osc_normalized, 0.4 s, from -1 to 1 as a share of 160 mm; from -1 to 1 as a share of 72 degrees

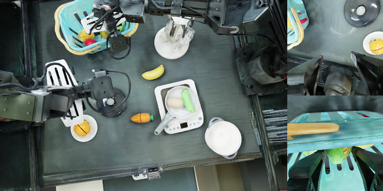R 217 103 86, 17 22 -96, -31 94 16, 46. L -13 189 201, 30 2 -95, -95 -9 -30, 51. Camera -132 11 712, 14 -2 -99, -14 -99 0

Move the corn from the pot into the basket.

[0.015, 0.038, -0.150, 0.016, 0.007, 0.022, -0.28, 0.000, 0.000, 0.000, 0.000, 0.000, 0.000, -0.63]
